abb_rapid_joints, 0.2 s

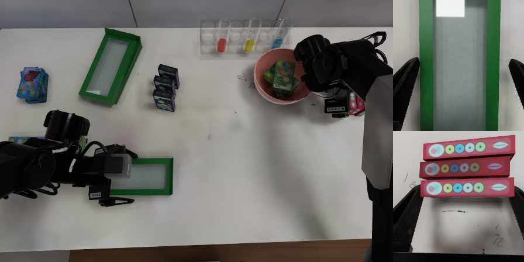R joints 10 145 -120 63 -45 110, 457 -369 32, 13 -70 -71, -97 7 -25, 87. L joints -14 108 -52 21 -36 74, 265 163 34, -2 -61 -79, -100 2 2, 97. Camera 183 14 622, 30 -1 -95, -2 -100 0
T_ROB_R: MoveAbsJ [10.1,144.7,-120.3,63.4,-45.1,110.4], vmax, fine, tool0;
T_ROB_R: g_MoveTo 87.0;
T_ROB_L: MoveAbsJ [-14.0,108.2,-51.9,21.4,-35.8,73.5], vmax, fine, tool0;
T_ROB_L: g_MoveTo 96.9;

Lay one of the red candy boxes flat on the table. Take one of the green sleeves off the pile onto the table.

T_ROB_R: g_MoveTo 81.6;
T_ROB_L: MoveAbsJ [-13.8,105.5,-56.0,27.1,-35.6,72.8], vmax, fine, tool0;
T_ROB_L: g_MoveTo 98.0;
